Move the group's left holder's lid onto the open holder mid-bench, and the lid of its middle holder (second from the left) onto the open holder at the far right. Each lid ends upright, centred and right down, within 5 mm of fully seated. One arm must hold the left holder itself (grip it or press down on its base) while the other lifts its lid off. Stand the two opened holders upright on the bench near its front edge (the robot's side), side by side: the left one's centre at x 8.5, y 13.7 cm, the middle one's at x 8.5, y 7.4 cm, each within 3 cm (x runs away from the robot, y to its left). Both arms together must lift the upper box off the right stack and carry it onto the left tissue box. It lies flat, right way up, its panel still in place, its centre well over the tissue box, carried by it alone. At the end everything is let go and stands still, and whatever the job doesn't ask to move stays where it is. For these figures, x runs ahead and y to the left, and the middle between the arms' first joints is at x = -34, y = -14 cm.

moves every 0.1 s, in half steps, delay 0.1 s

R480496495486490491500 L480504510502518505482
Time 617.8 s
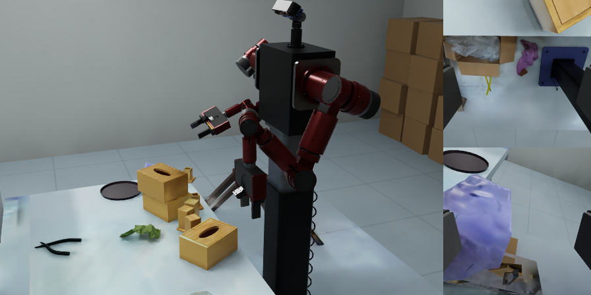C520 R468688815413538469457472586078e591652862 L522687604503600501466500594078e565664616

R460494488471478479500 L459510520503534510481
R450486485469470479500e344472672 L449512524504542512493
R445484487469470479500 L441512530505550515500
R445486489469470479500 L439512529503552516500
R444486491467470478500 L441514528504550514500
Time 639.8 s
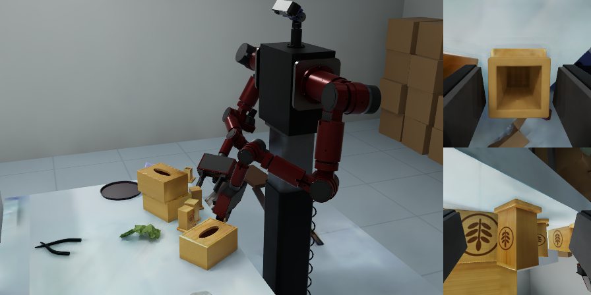C520 R484716710461557428588500452070e513674829 L498715639470594515543500590045e580672615

L494426500
L471430505502506505507
L448438509504510508507
L424460511504514508500
L404478513505520510500
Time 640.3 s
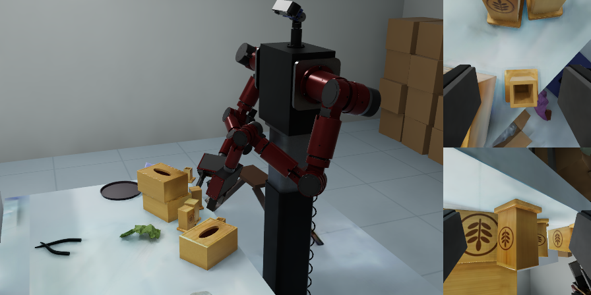C520 R484716710461557428588500452070e513674829 L488698641468593519550500586052e569666613

L418484511504516508500
L436488507502512505500
L466492505503508503500
L491496501
hold
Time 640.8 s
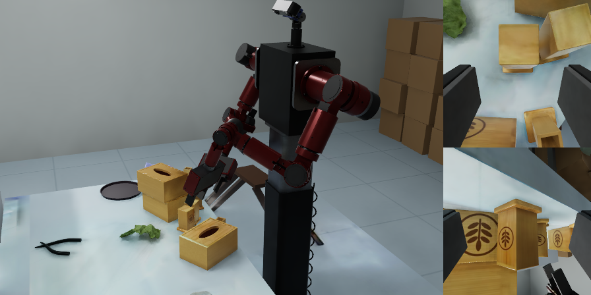C520 R484716710461557428588500452070e513674829 L475696642466591525559500581052e560659614

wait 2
L494518504
L486536510
L486542514
L486542514
L487538512
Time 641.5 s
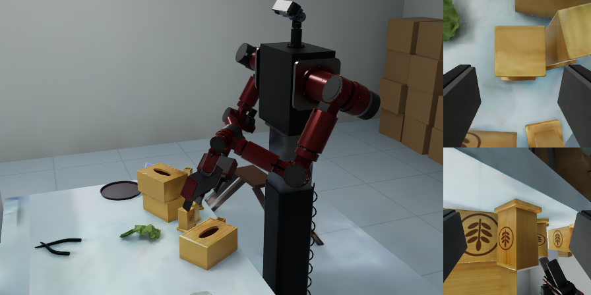C520 R484716710461557428588500452070e513674829 L472703644466590525559500581052e559660616

L488534509
L488532509
L490532509
L495518507500498500484
L499504502500498500484
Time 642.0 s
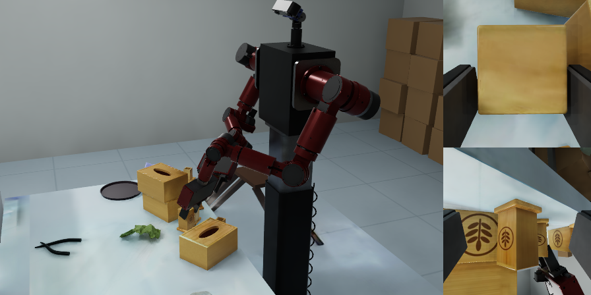C520 R484716710461557428588500452070e513674829 L469711647466591525558500581047e559661619

L500500500500500500494
L500500500500500500494
L500500500500500500494
L500500500500500500504
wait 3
L514498490500498500500
L528496480500494500500
L536500477498494499500
